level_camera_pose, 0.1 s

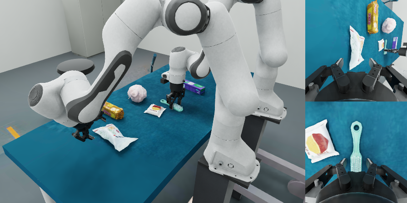R 129 691 1096, 0 100 0, 71 0 71, 60. L -228 583 741, 35 78 51, 54 -62 57, 76. Camera 712, 0 52 85, 100 0 0
R532673524500600500571500571060 L443646435535578551554438557076

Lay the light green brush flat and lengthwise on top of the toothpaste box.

R532672524500600500571500571060
